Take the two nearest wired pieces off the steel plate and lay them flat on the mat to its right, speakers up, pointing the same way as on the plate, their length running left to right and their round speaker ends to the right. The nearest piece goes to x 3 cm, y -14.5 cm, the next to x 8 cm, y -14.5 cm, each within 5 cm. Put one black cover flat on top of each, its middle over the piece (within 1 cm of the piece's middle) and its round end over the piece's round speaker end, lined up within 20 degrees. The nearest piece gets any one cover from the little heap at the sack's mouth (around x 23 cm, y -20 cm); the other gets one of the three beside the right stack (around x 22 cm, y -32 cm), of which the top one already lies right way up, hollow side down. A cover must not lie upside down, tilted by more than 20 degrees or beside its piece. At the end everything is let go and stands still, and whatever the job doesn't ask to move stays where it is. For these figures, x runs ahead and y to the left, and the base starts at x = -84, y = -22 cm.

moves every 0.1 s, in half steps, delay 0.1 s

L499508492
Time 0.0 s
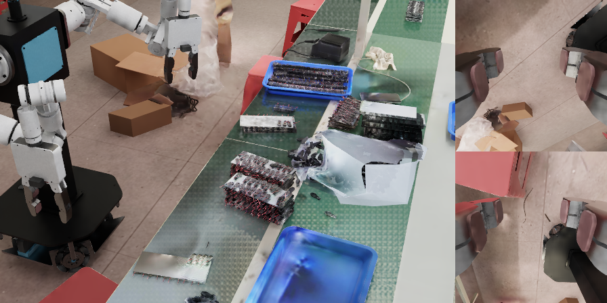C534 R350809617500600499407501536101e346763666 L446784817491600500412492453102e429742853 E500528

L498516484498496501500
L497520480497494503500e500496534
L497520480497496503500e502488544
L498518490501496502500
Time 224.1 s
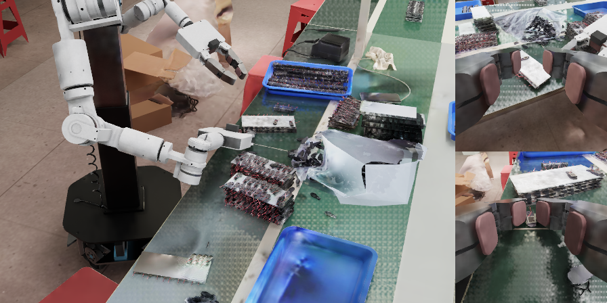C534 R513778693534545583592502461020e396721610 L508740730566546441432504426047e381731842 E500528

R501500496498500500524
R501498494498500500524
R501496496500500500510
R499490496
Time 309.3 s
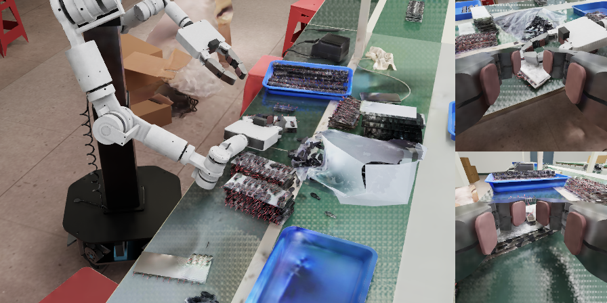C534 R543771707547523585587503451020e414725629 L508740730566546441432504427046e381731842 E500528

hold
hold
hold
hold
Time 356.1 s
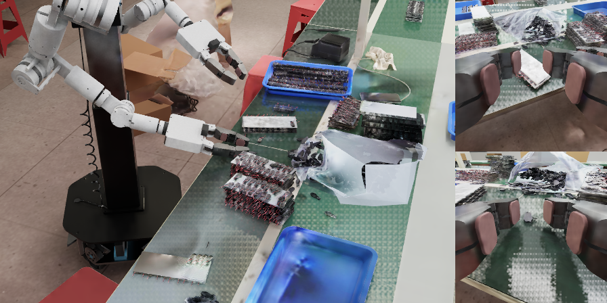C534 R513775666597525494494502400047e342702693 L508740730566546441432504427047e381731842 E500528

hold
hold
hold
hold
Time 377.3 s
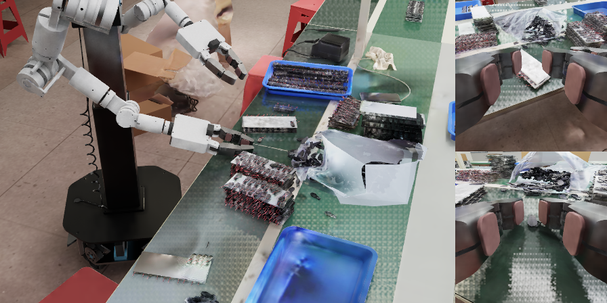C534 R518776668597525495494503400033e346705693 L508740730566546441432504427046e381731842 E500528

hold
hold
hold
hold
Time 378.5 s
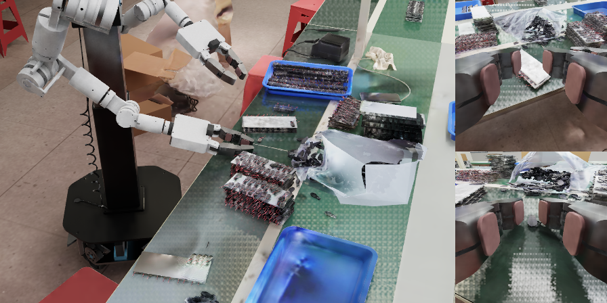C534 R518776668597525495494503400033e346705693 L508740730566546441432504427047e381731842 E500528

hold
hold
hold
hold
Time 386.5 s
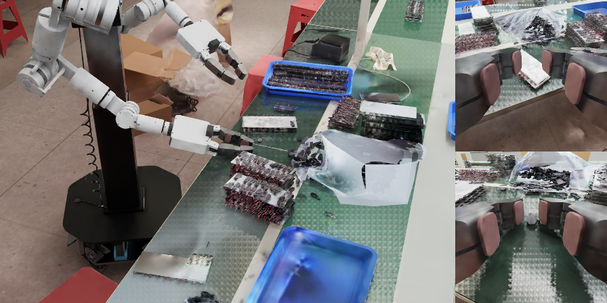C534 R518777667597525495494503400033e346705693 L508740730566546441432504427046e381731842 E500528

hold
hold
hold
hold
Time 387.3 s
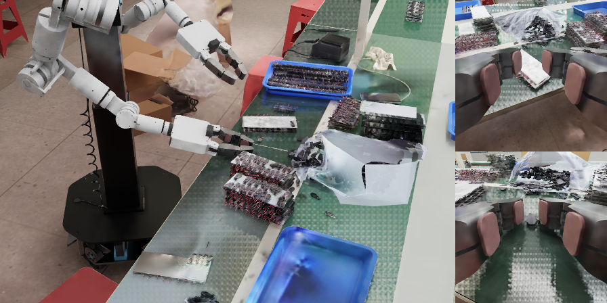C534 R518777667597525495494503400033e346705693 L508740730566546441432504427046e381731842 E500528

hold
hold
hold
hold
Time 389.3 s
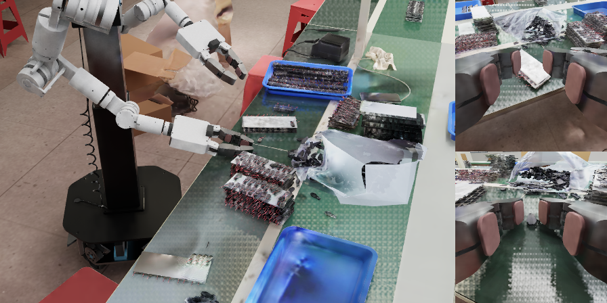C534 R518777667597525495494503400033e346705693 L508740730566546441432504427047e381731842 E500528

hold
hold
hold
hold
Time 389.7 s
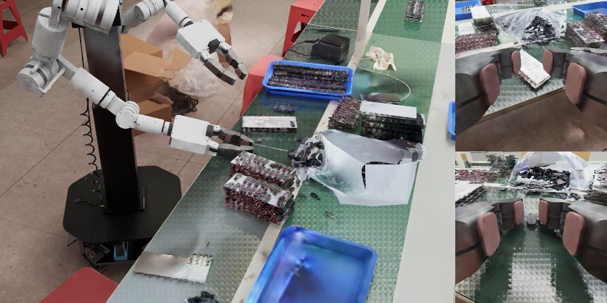C534 R518777667597525495494503400033e346705693 L508740730566546441432504427048e381731842 E500528

hold
hold
hold
hold
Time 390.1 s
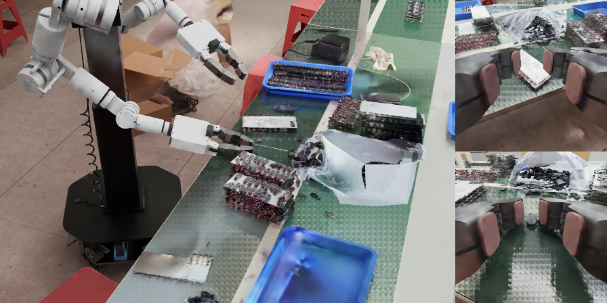C534 R518777667597525495494503400033e346705693 L508740730566546441432504427048e381731842 E500528

hold
hold
hold
hold
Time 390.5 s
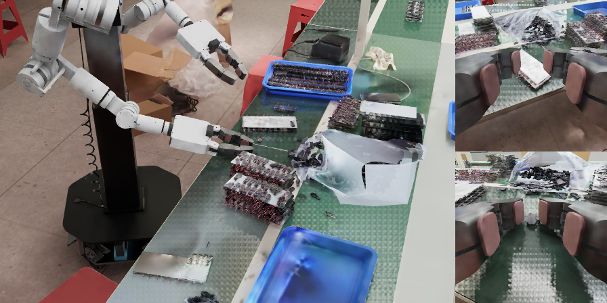C534 R518777667597525495494503400033e346705693 L508740730566546441432504427048e381731842 E500528

hold
hold
hold
hold
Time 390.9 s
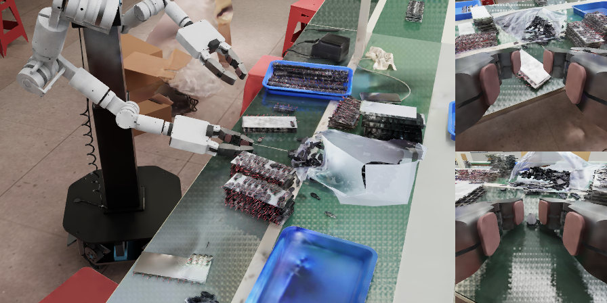C534 R518777667597525495494503400033e346705693 L508740730566546441432504427048e381731842 E500528

hold
hold
hold
hold
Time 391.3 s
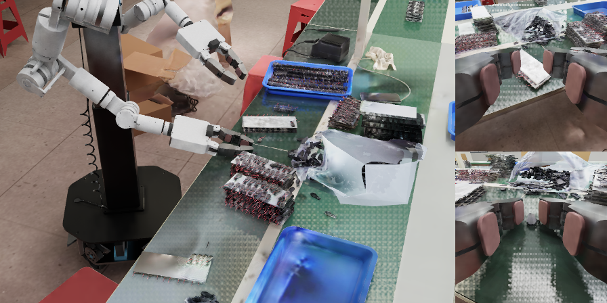C534 R518777667597525495494503400033e346705693 L508740730566546441432504427047e381731842 E500528

hold
hold
hold
hold
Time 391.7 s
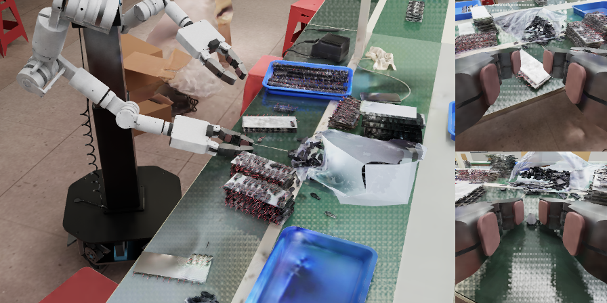C534 R518777667597525495494503400033e346705693 L508740730566546441432504427047e381731842 E500528

hold
hold
hold
hold
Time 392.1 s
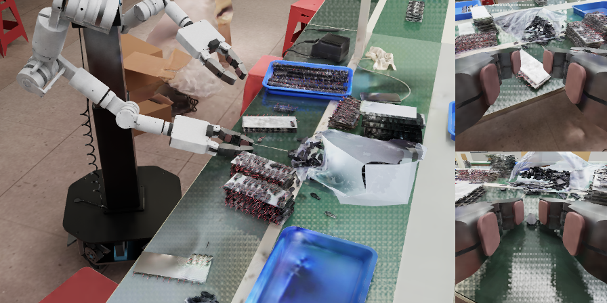C534 R518777667597525495494503400033e346705693 L508740730566546441432504427047e381731842 E500528

hold
hold
hold
hold
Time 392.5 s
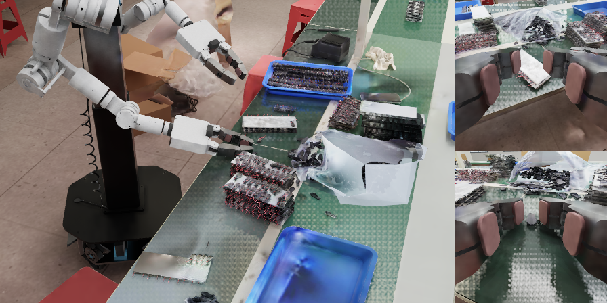C534 R518777667597525495494503400033e346705693 L508740730566546441432504427046e381731842 E500528

hold
hold
hold
hold
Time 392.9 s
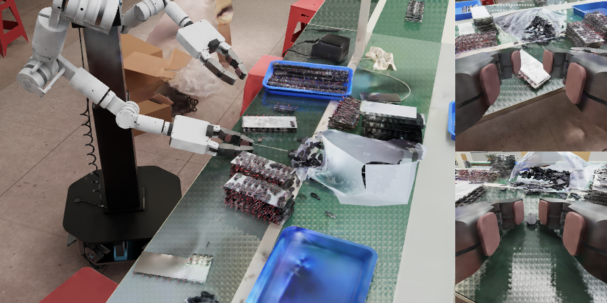C534 R518777667597525495494503400033e346705693 L508740730566546441432504427046e381731842 E500528

hold
hold
hold
hold
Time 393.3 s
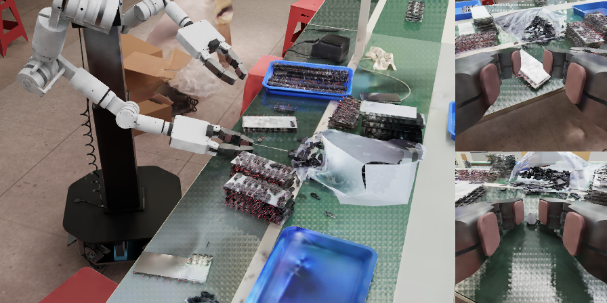C534 R518777667597525495494503400033e346705693 L508740730566546441432504427046e381731842 E500528

R500502500
R500504500
hold
hold
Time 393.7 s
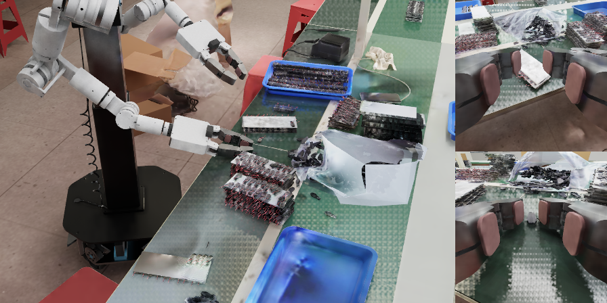C534 R517777667597525495494503400033e346705693 L508740730566546441432504427045e381731842 E500528

R500500500500500500488
R500500500500500500488
hold
hold
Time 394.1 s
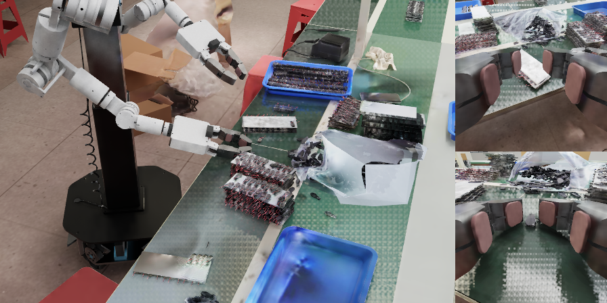C534 R517777667597525495494503400020e346705693 L508740730566546441432504427045e381731842 E500528

hold
hold
hold
hold
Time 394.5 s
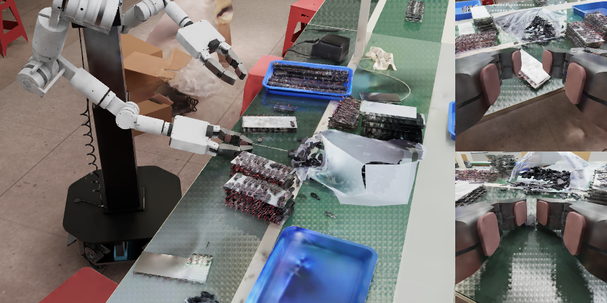C534 R518777667597524495494503400021e346705693 L508740730566546441432504427045e381731842 E500528

hold
hold
hold
hold
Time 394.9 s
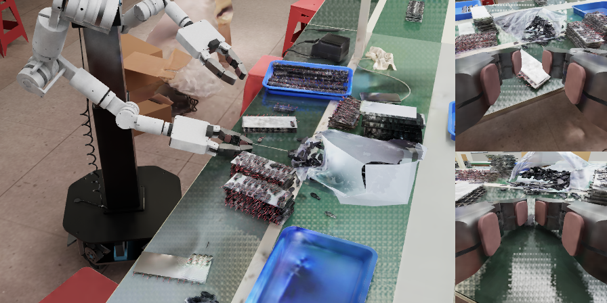C534 R518777667597524495494503400021e346705693 L508740730566546441432504427045e381731842 E500528

hold
hold
hold
hold
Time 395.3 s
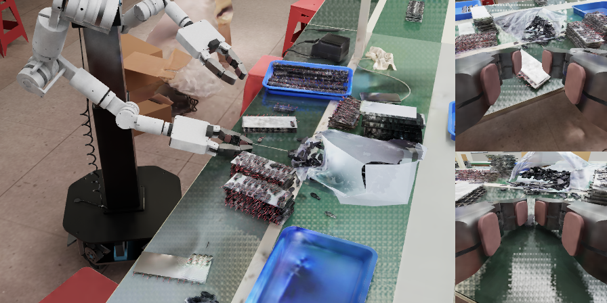C534 R518777667597524495494503400021e346705693 L508740730566546441432504427045e381731842 E500528

hold
hold
hold
hold
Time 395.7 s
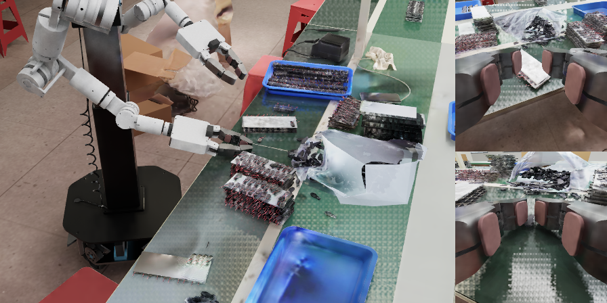C534 R518777667597524495494503400021e346705693 L508740730566546441432504427045e381731842 E500528

hold
hold
hold
hold
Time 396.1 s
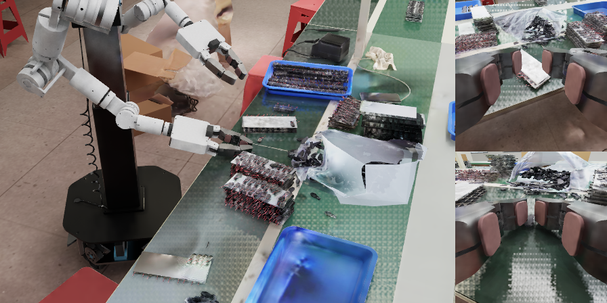C534 R518777667597524495494503400021e346705693 L508740730566546441432504427046e381731842 E500528

hold
hold
hold
hold
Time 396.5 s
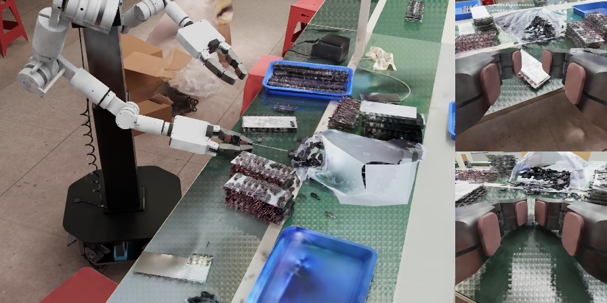C534 R518777667597524495494503400021e346705693 L508740730566546441432504427046e381731842 E500528

hold
hold
hold
hold
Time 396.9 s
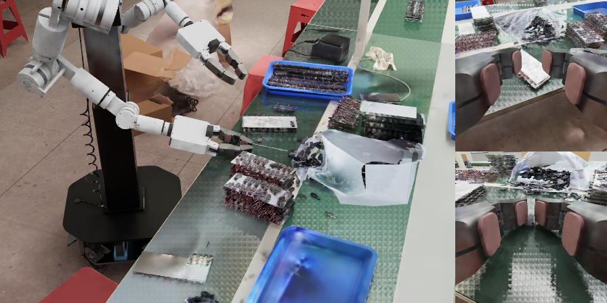C534 R518777667597524495494503400021e346705693 L508740730566546441432504427046e381731842 E500528

hold
hold
hold
hold
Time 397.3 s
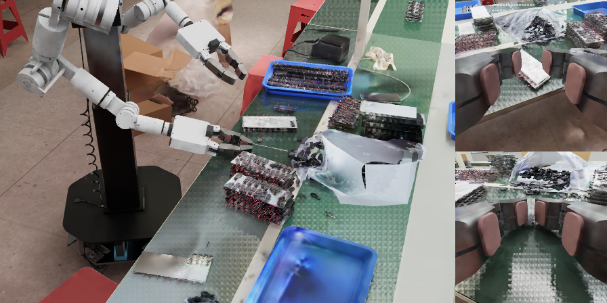C534 R518777667597524495494503400021e346705693 L508740730566546441432504427046e381731842 E500528

hold
hold
hold
hold
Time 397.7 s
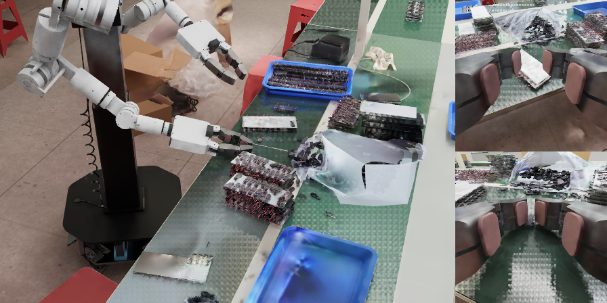C534 R518777667597524495494503400021e346705693 L508740730566546441432504427047e381731842 E500528

hold
hold
hold
hold
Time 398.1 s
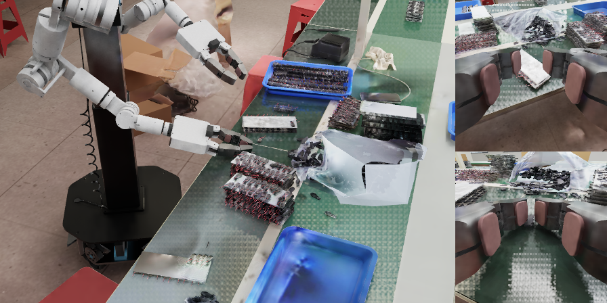C534 R518777667597524495494503400021e346705693 L508740730566546441432504427047e381731842 E500528

hold
hold
hold
hold
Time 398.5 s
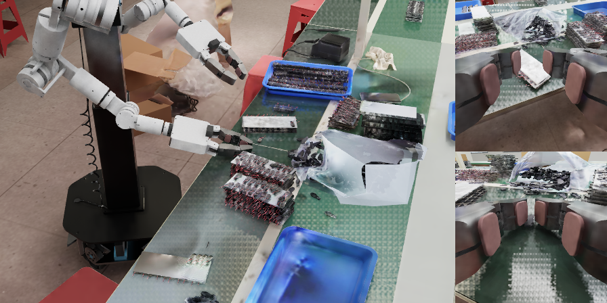C534 R518777667597524495494503400021e346705693 L508740730566546441432504427047e381731842 E500528

hold
hold
hold
hold
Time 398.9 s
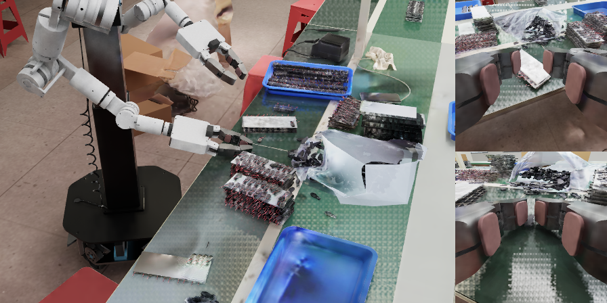C534 R518777667597524495494503400021e346705693 L508740730566546441432504427048e381731842 E500528

hold
hold
hold
hold
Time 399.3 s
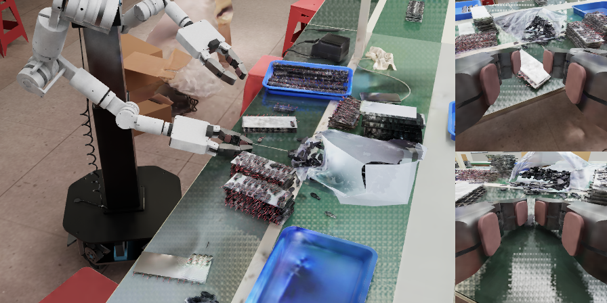C534 R518777667597524495494503400021e346705693 L508740730566546441432504427048e381731842 E500528

hold
hold
hold
hold
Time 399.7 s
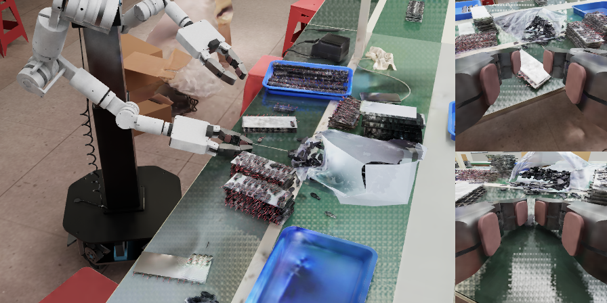C534 R518777667597524495494503400021e346705693 L508740730566546441432504427048e381731842 E500528

hold
hold
hold
hold
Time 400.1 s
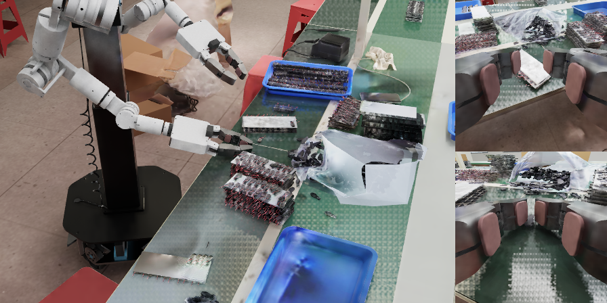C534 R518777667597524495494503400021e346705693 L508740730566546441432504427047e381731842 E500528

hold
hold
hold
hold
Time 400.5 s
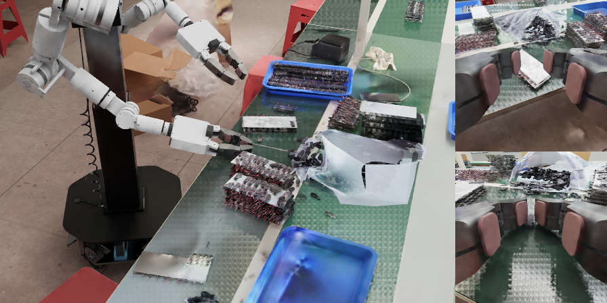C534 R518777667597524495494503400021e346705693 L508740730566546441432504427047e381731842 E500528

hold
hold
hold
hold
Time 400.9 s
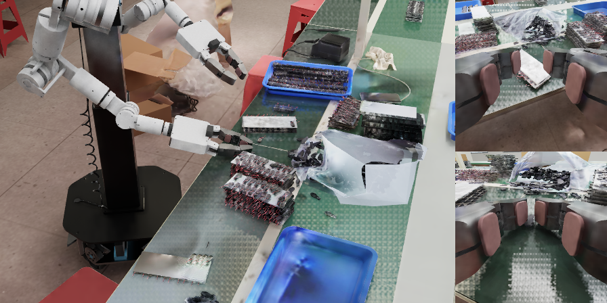C534 R518777667597524495494503400021e346705693 L508740730566546441432504427047e381731842 E500528

hold
hold
hold
hold
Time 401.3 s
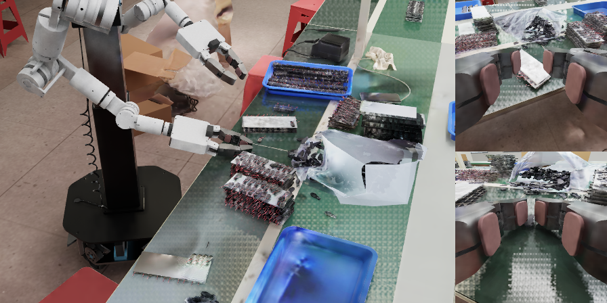C534 R518777667597524495494503400021e346705693 L508740730566546441432504427046e381731842 E500528

hold
hold
hold
hold
